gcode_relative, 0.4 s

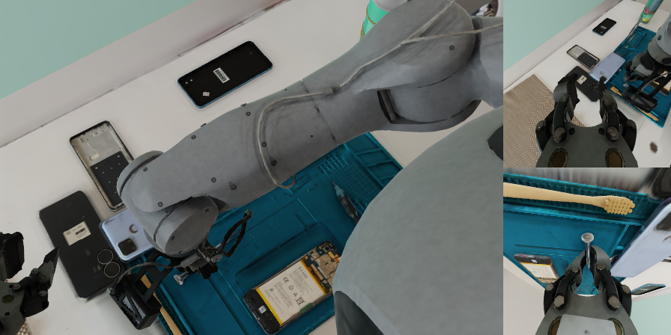R 322 128 16, 1 -8 -100, 99 12 0, 5. L 399 302 159, 57 -70 -42, -77 -63 1, 34. Camera 29 236 858, 39 -28 -88, -58 -82 0

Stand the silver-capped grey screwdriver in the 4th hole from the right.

T1 G91 G1 X0.9 Y-2.6 Z11.9 A1.3 B-0.4 C-1.0 S0.0
T2 G91 G1 X0.0 Y0.0 Z0.0 A0.0 B0.0 C0.0 S34.1
